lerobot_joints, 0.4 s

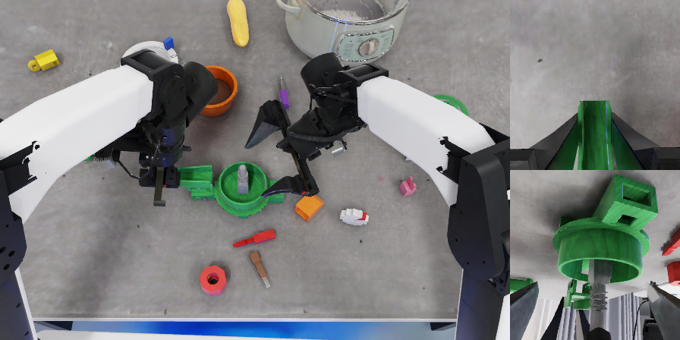R joints 26 119 91 -50 -45 99, 335 -6 79, -21 69 -69, -95 -32 -4, 88. L joints -31 111 89 -71 -9 -123, 318 152 71, -1 18 -98, 100 4 -1, 24. Camera 4 -1 706, 46 0 -89, 3 -100 2
{"right_j1.pos": 25.9, "right_j2.pos": 119.1, "right_j3.pos": 90.7, "right_j4.pos": -50.1, "right_j5.pos": -45.3, "right_j6.pos": 99.5, "right_grip.pos": 99, "left_j1.pos": -30.7, "left_j2.pos": 111.0, "left_j3.pos": 88.9, "left_j4.pos": -71.1, "left_j5.pos": -9.5, "left_j6.pos": -122.7, "left_grip.pos": 27}

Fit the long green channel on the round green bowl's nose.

{"right_j1.pos": 25.6, "right_j2.pos": 119.2, "right_j3.pos": 90.3, "right_j4.pos": -51.8, "right_j5.pos": -44.9, "right_j6.pos": 100.3, "right_grip.pos": 100, "left_j1.pos": -31.3, "left_j2.pos": 112.4, "left_j3.pos": 87.2, "left_j4.pos": -70.1, "left_j5.pos": -11.9, "left_j6.pos": -124.4, "left_grip.pos": 0}
